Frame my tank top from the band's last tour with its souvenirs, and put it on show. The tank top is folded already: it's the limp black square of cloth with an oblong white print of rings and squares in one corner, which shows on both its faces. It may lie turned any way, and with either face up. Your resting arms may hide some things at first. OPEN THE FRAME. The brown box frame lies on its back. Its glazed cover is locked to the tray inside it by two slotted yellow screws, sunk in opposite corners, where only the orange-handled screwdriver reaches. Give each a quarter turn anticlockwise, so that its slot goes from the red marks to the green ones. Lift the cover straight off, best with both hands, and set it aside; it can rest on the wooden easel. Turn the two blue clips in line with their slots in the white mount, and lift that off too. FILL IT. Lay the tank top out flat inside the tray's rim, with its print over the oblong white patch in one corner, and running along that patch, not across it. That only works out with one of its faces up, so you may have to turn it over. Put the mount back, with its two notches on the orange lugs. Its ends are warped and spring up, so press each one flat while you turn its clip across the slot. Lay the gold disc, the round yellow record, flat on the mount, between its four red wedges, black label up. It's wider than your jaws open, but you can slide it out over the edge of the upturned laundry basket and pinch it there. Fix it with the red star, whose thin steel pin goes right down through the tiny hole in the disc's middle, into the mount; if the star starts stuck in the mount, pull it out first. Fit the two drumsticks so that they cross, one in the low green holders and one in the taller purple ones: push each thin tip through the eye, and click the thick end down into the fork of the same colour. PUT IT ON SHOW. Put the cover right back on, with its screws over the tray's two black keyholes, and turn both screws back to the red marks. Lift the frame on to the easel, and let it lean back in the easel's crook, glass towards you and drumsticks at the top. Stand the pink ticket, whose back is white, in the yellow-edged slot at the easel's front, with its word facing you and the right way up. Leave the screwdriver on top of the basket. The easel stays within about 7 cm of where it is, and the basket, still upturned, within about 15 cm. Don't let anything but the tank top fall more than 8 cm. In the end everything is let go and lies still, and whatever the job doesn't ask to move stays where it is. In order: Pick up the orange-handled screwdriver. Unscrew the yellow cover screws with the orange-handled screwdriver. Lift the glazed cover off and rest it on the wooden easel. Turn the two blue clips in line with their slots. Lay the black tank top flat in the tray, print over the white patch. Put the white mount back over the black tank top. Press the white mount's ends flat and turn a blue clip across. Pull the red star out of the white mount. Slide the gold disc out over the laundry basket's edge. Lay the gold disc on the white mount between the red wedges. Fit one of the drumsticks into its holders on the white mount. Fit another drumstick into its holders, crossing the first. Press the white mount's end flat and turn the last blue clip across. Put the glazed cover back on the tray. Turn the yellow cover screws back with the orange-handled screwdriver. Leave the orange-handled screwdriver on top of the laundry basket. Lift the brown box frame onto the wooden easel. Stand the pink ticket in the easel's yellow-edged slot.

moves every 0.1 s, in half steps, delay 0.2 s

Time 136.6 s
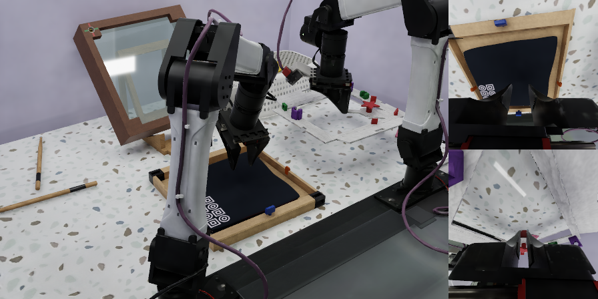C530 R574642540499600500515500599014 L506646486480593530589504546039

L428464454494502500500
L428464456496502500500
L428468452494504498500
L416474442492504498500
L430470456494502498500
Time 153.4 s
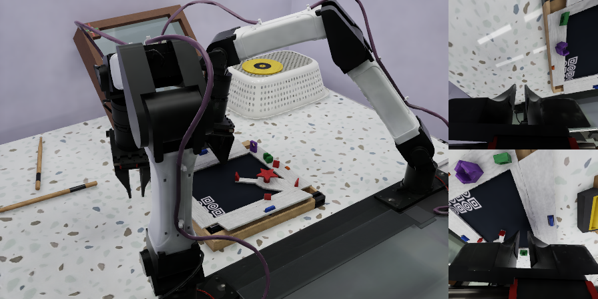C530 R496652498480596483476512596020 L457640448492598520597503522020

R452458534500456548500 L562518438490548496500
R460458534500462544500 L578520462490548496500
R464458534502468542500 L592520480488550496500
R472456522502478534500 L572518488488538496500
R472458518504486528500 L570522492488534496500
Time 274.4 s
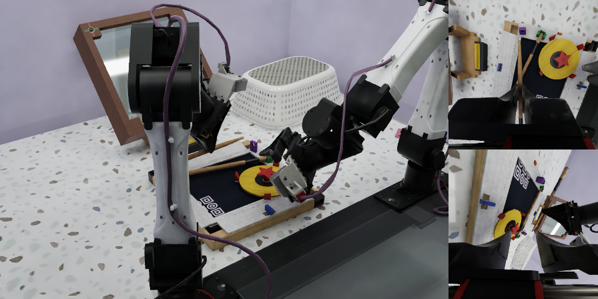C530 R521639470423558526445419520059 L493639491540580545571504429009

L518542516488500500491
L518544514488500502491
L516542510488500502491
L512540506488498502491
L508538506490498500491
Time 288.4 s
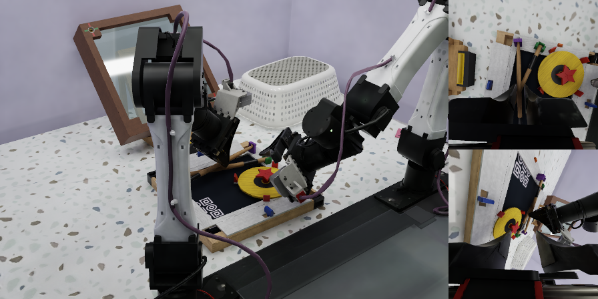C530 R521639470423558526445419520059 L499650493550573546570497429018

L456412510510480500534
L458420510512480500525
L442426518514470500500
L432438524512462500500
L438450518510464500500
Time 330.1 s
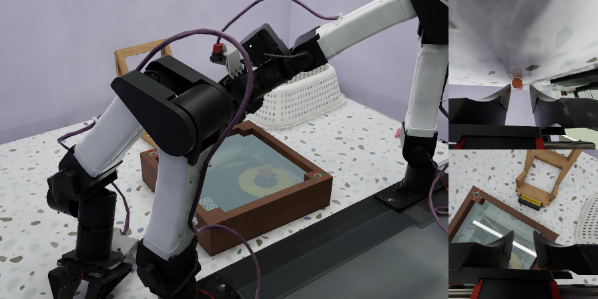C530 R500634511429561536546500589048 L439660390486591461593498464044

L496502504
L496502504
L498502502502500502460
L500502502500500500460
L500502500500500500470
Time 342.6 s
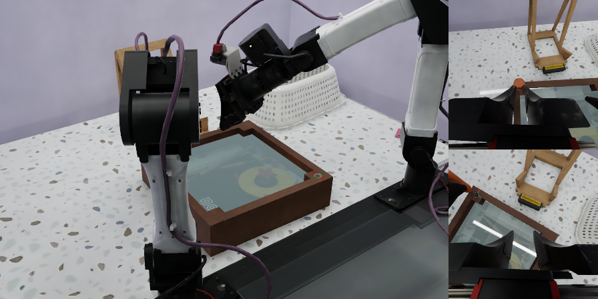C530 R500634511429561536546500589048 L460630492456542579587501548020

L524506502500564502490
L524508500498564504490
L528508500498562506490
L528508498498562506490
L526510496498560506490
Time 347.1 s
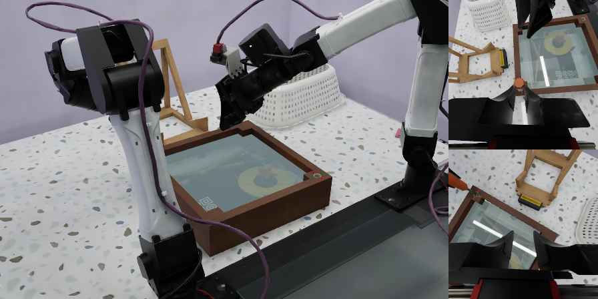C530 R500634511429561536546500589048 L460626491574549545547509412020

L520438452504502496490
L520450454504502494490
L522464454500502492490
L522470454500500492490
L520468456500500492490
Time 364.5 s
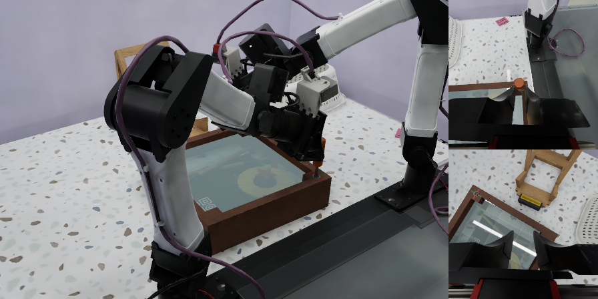C530 R500634511429561536546500589048 L546630468578545543549500413020

L472400508508510492490
L464410518512508490490
L474422516512510488490
L494432506512514486490
L504434502514516484490
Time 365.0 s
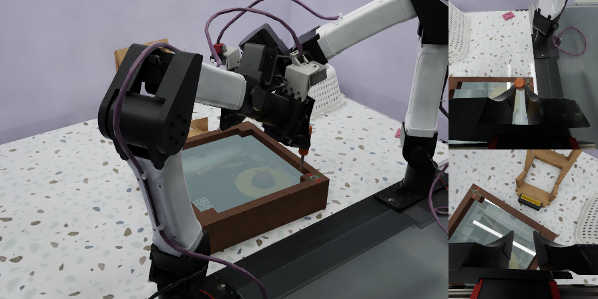C530 R500634511429561536546500589048 L537624472573550546554499416020

L510430504516516484490
L508428508518514484490
L510426508518514484490
L510424508518514484490
L512426508518514484490
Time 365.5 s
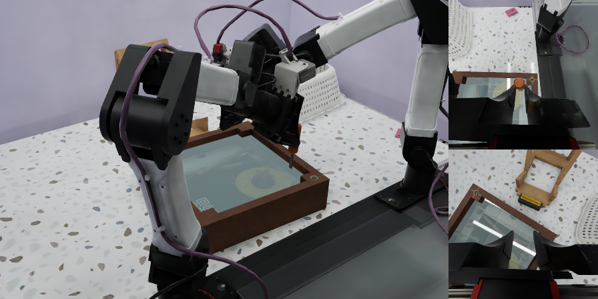C530 R500634511429561536546500589048 L534624472573551545554498416020

L516426506518514484490
L520430502518514484490
L524432500518516484490
L524432500518516484490
L524432500518516484490
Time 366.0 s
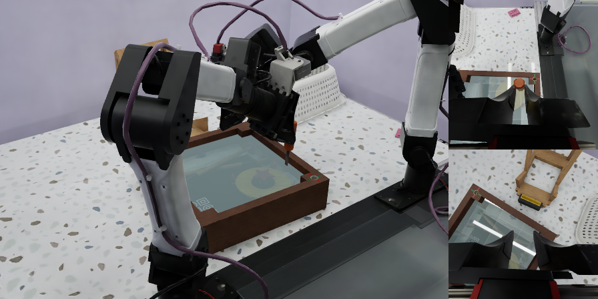C530 R500634511429561536546500589048 L533623473573551546554498416020

L524432500518514484490
L520436500516512484490
L516450500514510488490
L512470500508508492490
L508490502504504496490
L504502500
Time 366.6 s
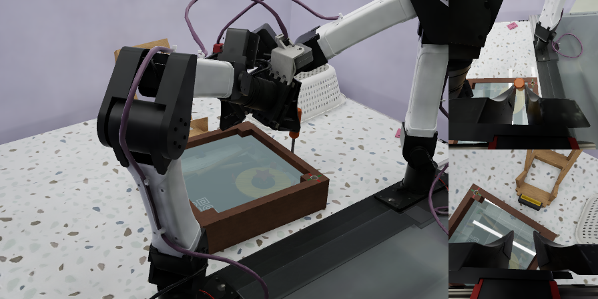C530 R500634511429561536546500589048 L535615473578544545550501413020

L500508502
L498510500
L498512500
L498512500
L498512500
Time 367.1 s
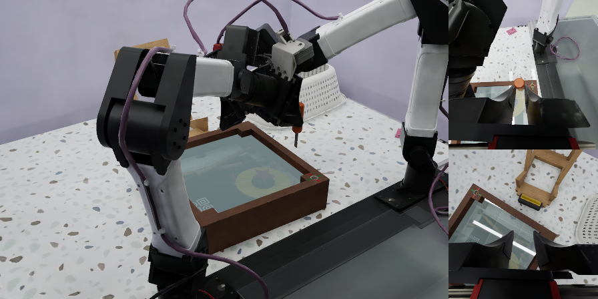C530 R500634511429561536546500589048 L536614474579541545549502413020

L498512500
L498512500
L498512500
L498510500
R522480496492490504494 L492508512486492494490
R544460494482480506494 L488504526478484488490
R554454490480476508495 L486500530474482486490
R564442496482476510500 L488488536474480480490
R564448490484474510500 L490472538476478476490
R562464488484474506500 L492464538478480476490
R566464492484474508500 L492464540478478474490
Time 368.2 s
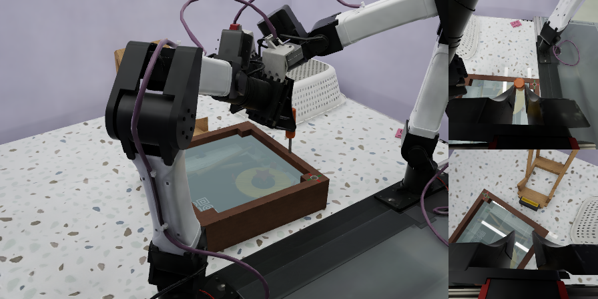C530 R507622513422556526539511592042 L532618479576544548558486420020

R566460492486474510500 L492466542478478474490
R564462490488474510500 L492468540478480474490
R560460498492480512500 L492468540478480476490
R558460506496484512500 L492466540480482476490
R558460516498490512500 L492464538482482476490
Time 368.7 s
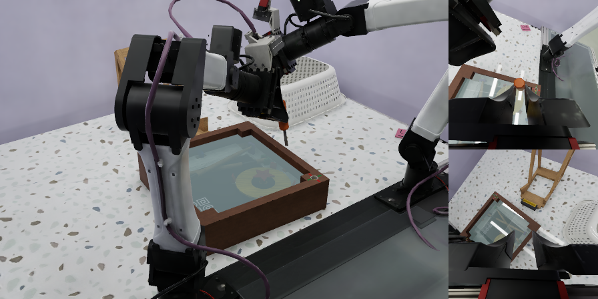C530 R517612517415549519531519593042 L529617485573543552567470432020

R542476506498490508500 L496468528488486480490
R522490492496488504500 L492468534484484476490
R506504480496488500500 L490466544480480472490
R502510480494488498500 L482464558476474468490
R502510482496490498500 L478466564474470466490
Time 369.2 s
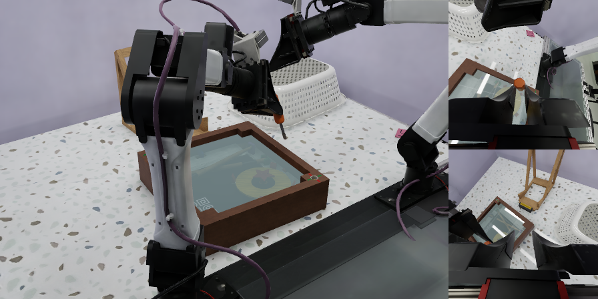C530 R525604521411542518529521594042 L526616492571542556570453446020

R502510486496492498500 L480464562472470464490
R500508488498494498500 L482462560472470464490
R502508492 L480462562474470462490
R502506496 L480462562474468462490
R502506498 L478464564474468462490
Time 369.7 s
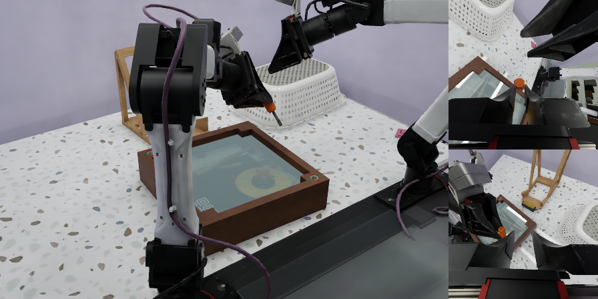C530 R525605520411543514525522594042 L521615503567541562568433471020

R502504500 L476464564474468462490
L484466548484476472490
L482468546486476474490
L486468542488478476490
L484468546488478476490
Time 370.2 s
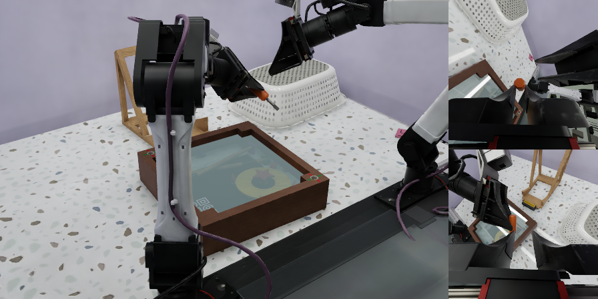C530 R525606519411543514525522594042 L518614511563540566559419493020

L486470538492482482490
L484472534496486486490
L488472530498488490490
L488472532500488490490
L488474532500488490490
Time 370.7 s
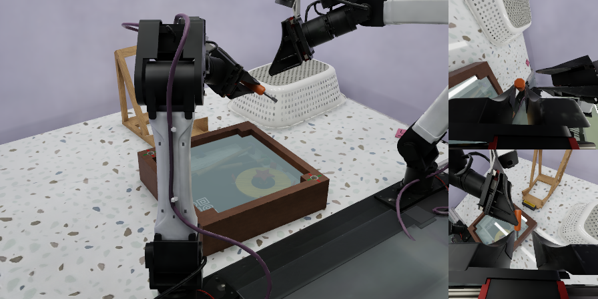C530 R525606519411544514525522594042 L516613517561539569549413506020

L486476530500490492490
L486474532500490492490
L488474526502492494490
L492474520502494496490
L494476514504494498490
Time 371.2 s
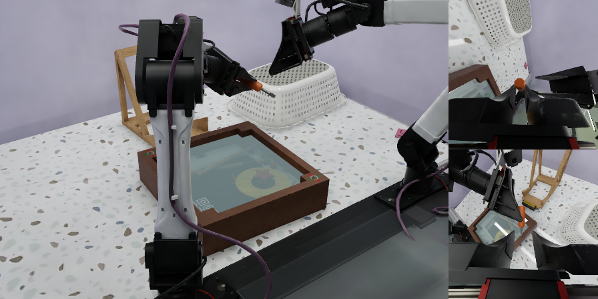C530 R525606519411543514525522594042 L514613520560539570545411510020

L494476514504496498490
L496478512
L496478512
L496480510
L496488506
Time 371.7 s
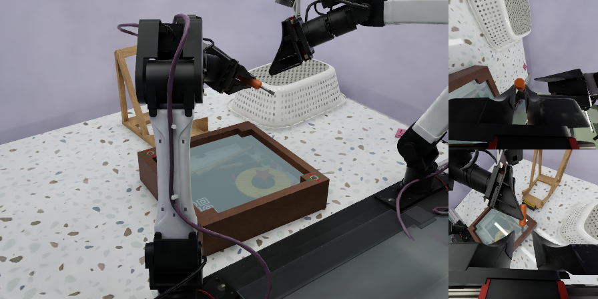C530 R525606519411543514525522594042 L514611521559538571544411510020

L498496502
hold
hold
hold
R484506504
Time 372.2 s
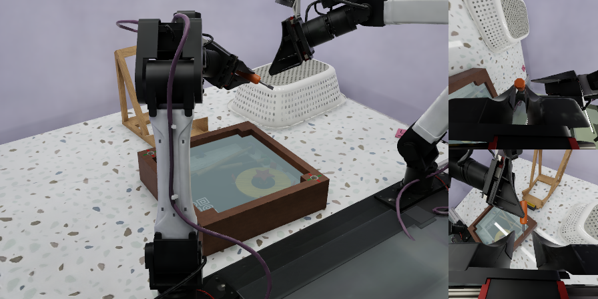C530 R526606519411543514525522594042 L513610522558537572544411510020

R470510508500502502500
R462514510
R458516510
R462516508
R466510506
R472506504
R474506504
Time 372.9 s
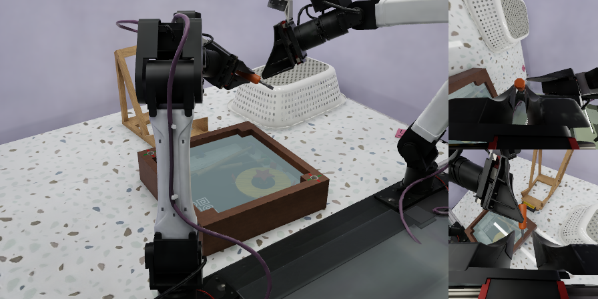C530 R521608521411544514526521594042 L513610522558537572544411510020

R476510502
R474514500496500500500
R476514500
R480510500
R482502502
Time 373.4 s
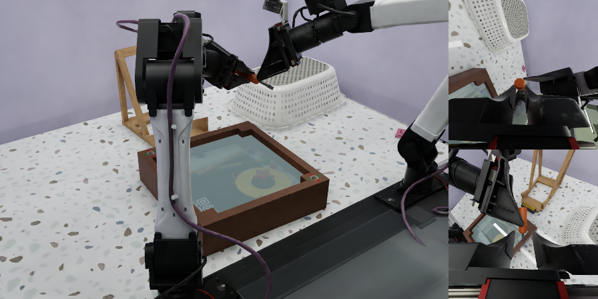C530 R519610521411544514526521594042 L513610522558537572544411510020

R484494500
R484494500
R486496500500500504460
R486496500500498504460
R488496500500500504473
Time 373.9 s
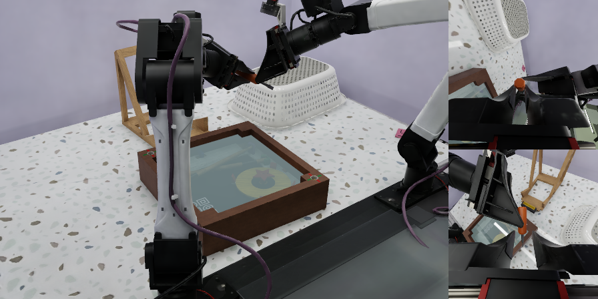C530 R518611521412545514526522594035 L513610522558537572544411510020

R490496502500500502481
R494496502500500502481
R496496502500500502481
R496496500 L504500498
R498496502 L504500498
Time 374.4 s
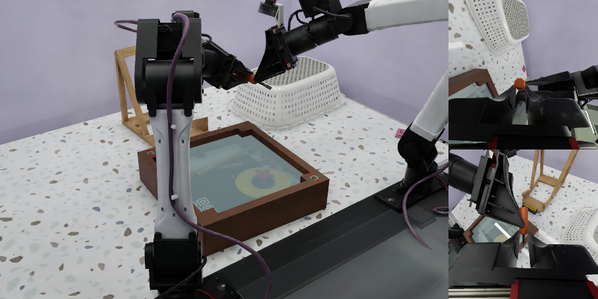C530 R517611520411544513525522594019 L512610522558537573544411510020

R498496502 L504500498
R498496502 L504500498
R498496502 L504500498
R498496502 L504500498
R498496502
R498496502 L504500498
R498496502
R498496502
R498496502 L504500498
R498496502
R498496502
R498494502502500502514
R498492502502502502508
R494496502502500502507
R494502500
R496506498 L492500502
R496506500 L492500502
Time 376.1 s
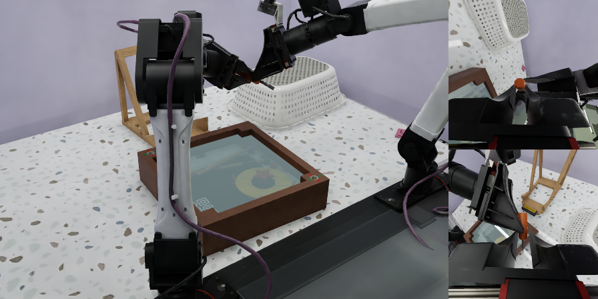C530 R515611521411542514526523594027 L514610522558537572543411511020

R498500500 L494502502
L494500500
R502498498502498498473
R504498498502498498473
R506498500502500496481
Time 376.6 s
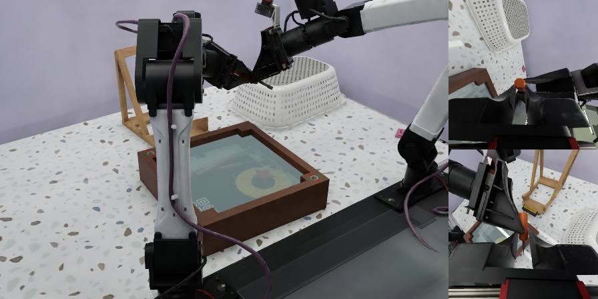C530 R514611521410542513525523594020 L513610522558537573543411511020

R506498500502500496481
R506498498502500498481
R506500498
R506500498 L502504498
R504500498
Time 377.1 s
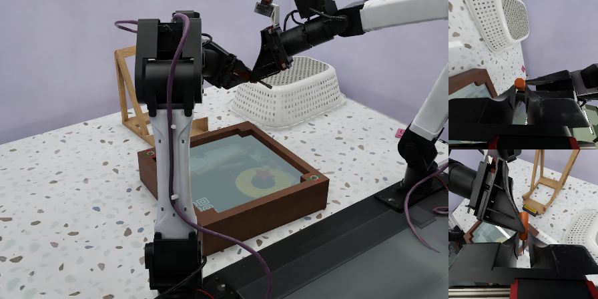C530 R514611521411543513525523594020 L513609522558536573543410510020

R504500498
R504500498 L502504498
R504500498
R504500498
R504500498
R504500498
hold
L498504500
L498504500
L496504500
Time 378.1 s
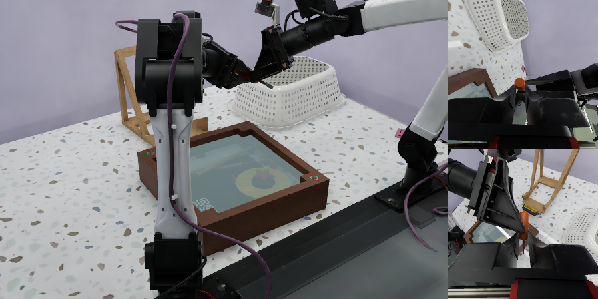C530 R515611521411543514526523594020 L513609522558536573543410510020

L496504500500500502514
L498504500500500502513
L498504500500498502512
L498500500496496496500
R498504502 L498500502494496496500
R498504502 L498500502496496496500
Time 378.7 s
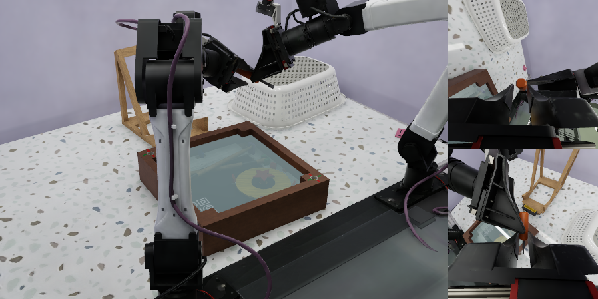C530 R515611521411543514525521594020 L513610522559536572546411507032

R496504502 L498498502496496496500
R496504502 L500502498494498496500
R496504502 L502504494494500496500
R498504502 L482502472492498502500
R498504502 L460500452490496506500
R496504502 L458498448490496506500
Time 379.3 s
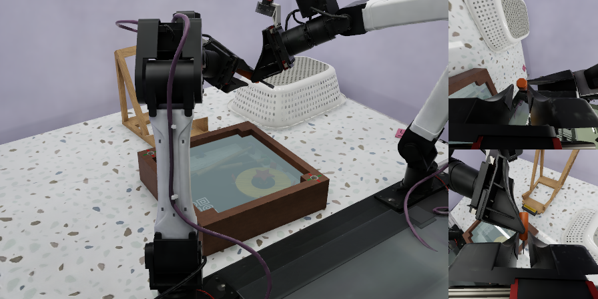C530 R515611521411543514525522594020 L513610522558537572544411510032

R500506506500502498490 L446506434486492514516
R506512512502504494490 L436518428482488522516
R510518504500502492490 L444520436484490522512
R520522528498506486490 L448516442486488528500
R530526554498514482490 L450516448488488530500
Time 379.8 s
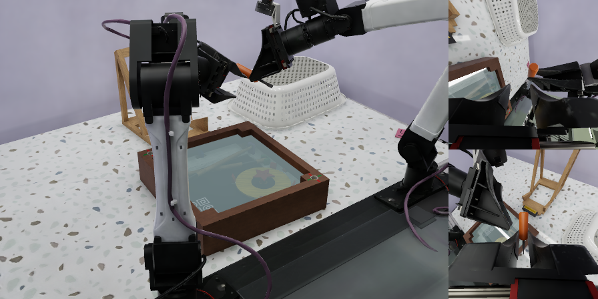C530 R514610521411542515526522594020 L505613510554548570548415522047

R536530572498518480490 L450524448486488532500
R540524576498520478490 L446530446484488534500
R540520572498518478490 L442530446482488536500
R538516570498516478490 L444528448482488536500
R540520572498516476490 L444528446480490536500
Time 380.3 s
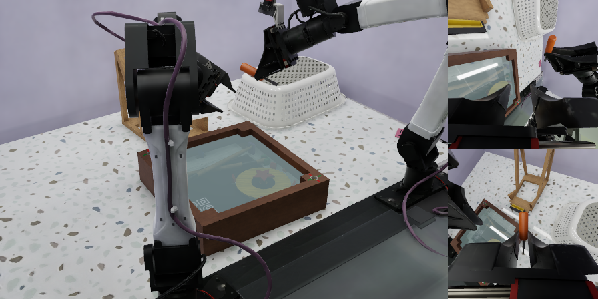C530 R519614535417549527540519590020 L498617501542562566558426533047

R542524572496516474490 L444528444480492536500
R542524566494516476490 L444528446480494536500
R544524566494516476490 L444528446478496536500
R546524566492518474490 L444526446478496536500
R544524564492516476490 L444522448480498534500
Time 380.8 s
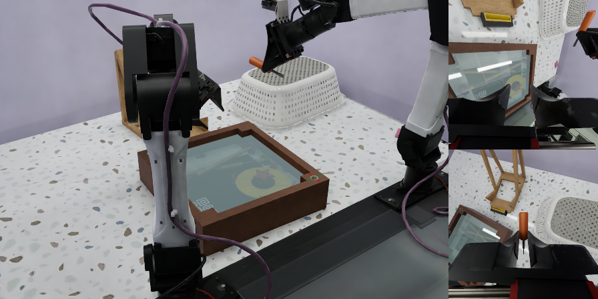C530 R525616550426556537553514584020 L492622492530575559568440543047

R544524566492516474490 L444518448480498536500
R546526566490516474490 L442514448480500536500
R546524562490516474490 L446512452480502534500
R546524562490516474490 L444512452478502534500
R548526562488516474490 L442512452478504534500
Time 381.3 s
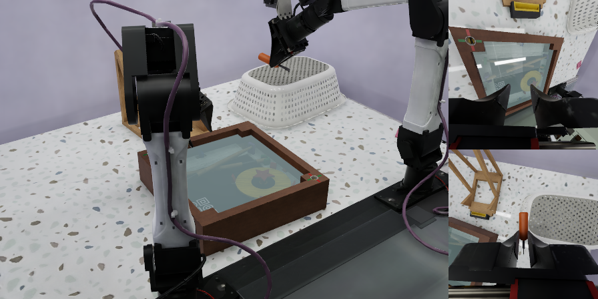C530 R531619567438564546565509575020 L485628483517587546576459551047

R546524558488516476490 L444510456480504534500
R538520562490514480490 L446510460480506532500
R534516564492512484490 L446510462478506532500
R524508564496510486490 L448510464478506530500
R520508550496508488490 L454508470480504526500
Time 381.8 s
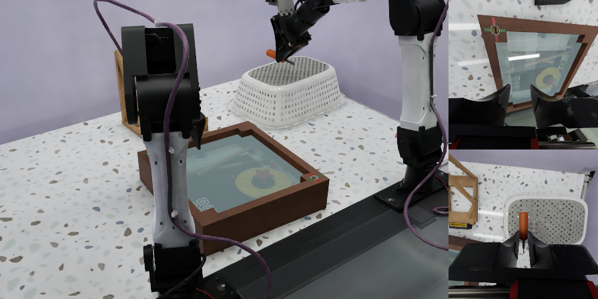C530 R538622584452570553576502565020 L478633473504595532583479552047

R518526522494504490490 L458512474482504524500
R516540500490500490490 L460512478482504520500
R514546490488498490490 L462512480484504518500
R514552488488498492490 L466512480484504516500
R512552488488498492490 L470510484486502516500
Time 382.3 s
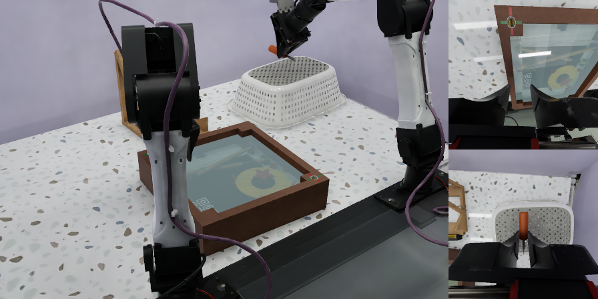C530 R539623593456570556579499562020 L474635468496597522586492551047

R512550486488498492490 L476506488490502514500
R510542488490498494490 L478504492492500512500
R510542486490496494490 L480502494494500510500
R512542484490496494490 L482502494494500508500
R512542482490496494490 L484502494494500508500
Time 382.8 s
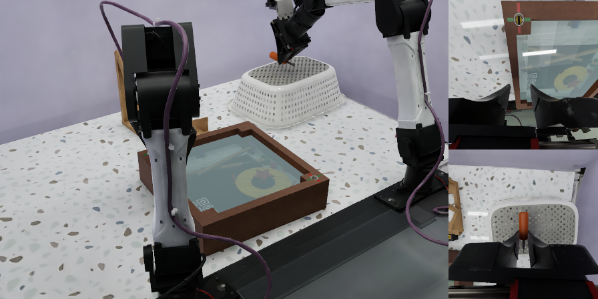C530 R540628592458572555579500561020 L472636467493598519586496551047

R510536484490496494490 L484502494494500508500
R508530484492496494490 L486502496494500508500
R506522486492496494490 L488500500496500506500
R506522486492496494490 L492496502
R506522486492496494490 L496492506
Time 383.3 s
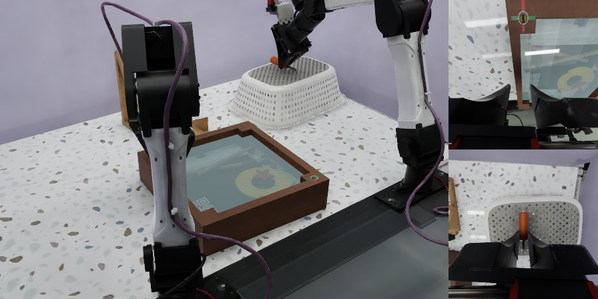C530 R541631592458573554579500561019 L471638465490598515586501550047

R506522486492496494490 L498490508
R506522486492498496490 L500494506
R506520486492498496490 L502496502
R506516486492498496490
R504510490494498498490
